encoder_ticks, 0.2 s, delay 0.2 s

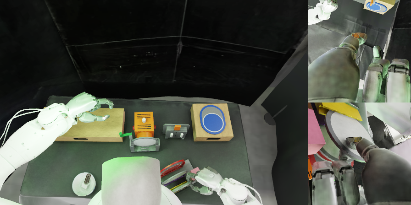R joints -69 -66 125 123 -117 -10 30, 217 -225 122, -4 53 -85, -92 -36 -18, 3, tips -41 -89 192, -41 -98 191, -26 -78 97, -6 -80 91, 13 -87 80. L joints 124 -73 -34 107 -67 -7 21, 450 142 382, 9 -72 -69, 88 -27 39, 26, tips -45 79 194, -44 112 194, -25 78 97, -4 81 92, 15 85 82. Camera 48 -43 1220, 48 0 -88, 4 -100 2
1258,1298,3471,3450,718,1931,2395,3,-41,-89,192,-41,-98,191,-26,-78,97,-6,-80,91,13,-87,80,3459,1222,1658,3269,1282,1972,2292,26,-45,79,194,-44,112,194,-25,78,97,-4,81,92,15,85,82

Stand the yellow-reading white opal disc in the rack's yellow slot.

1258,1299,3470,3450,718,1926,2393,15,-44,-84,195,-42,-102,193,-26,-78,97,-6,-80,91,13,-87,80,3459,1222,1658,3269,1282,1972,2292,28,-45,79,194,-44,112,194,-25,78,97,-4,81,92,15,85,82
